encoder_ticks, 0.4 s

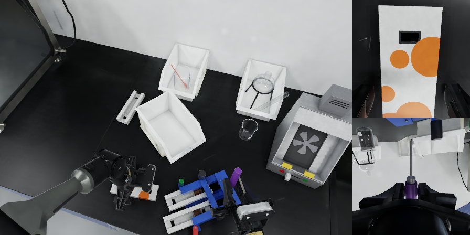R joints 23 101 -35 -5 -54 11, 400 -100 159, 88 47 -10, -46 88 10, 18. L joints -14 110 -66 -10 51 73, 334 185 18, 1 -14 -99, -99 -15 1, 65. Camera 171 -8 790, 51 16 -84, 30 -95 1
2309,3196,1644,1990,1439,2171,18,1887,3298,1295,1932,2623,2881,65

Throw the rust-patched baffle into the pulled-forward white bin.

2309,3196,1644,1990,1439,2171,0,1884,3298,1296,1932,2619,2883,62
